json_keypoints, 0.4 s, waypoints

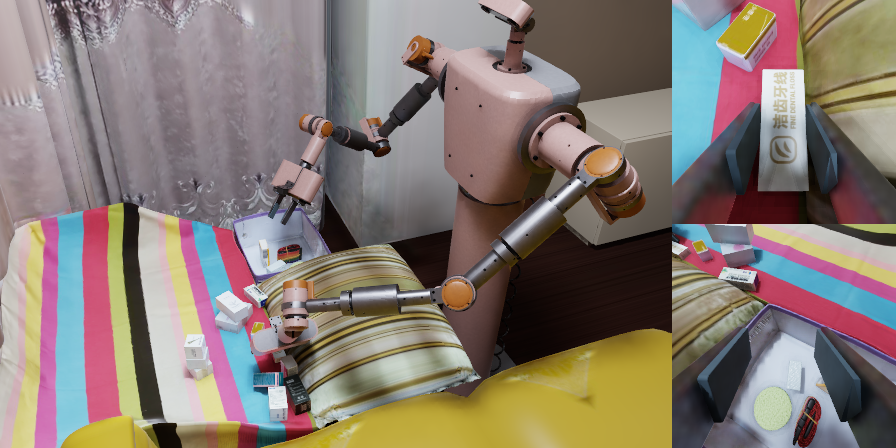R 524 -267 135, 62 36 -70, 50 -86 0, 42. L 639 116 24, 2 -62 -79, -100 -3 -1, 29. Camera 863 1184 1122, -28 -78 -56, -94 33 0
{"right": {"points": [449.5, -309.8, 218.6, 508.1, -240.1, 134.5, 539.4, -293.7, 134.8]}, "left": {"points": [636.7, 190.6, 117.8, 615.1, 115.7, 23.4, 663.8, 117.1, 23.7]}}

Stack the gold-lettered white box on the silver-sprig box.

{"right": {"points": [449.0, -307.4, 217.9, 506.9, -237.4, 133.7, 538.0, -290.2, 133.4]}, "left": {"points": [636.4, 182.1, 158.8, 620.2, 106.6, 64.4, 663.8, 109.7, 64.6]}}
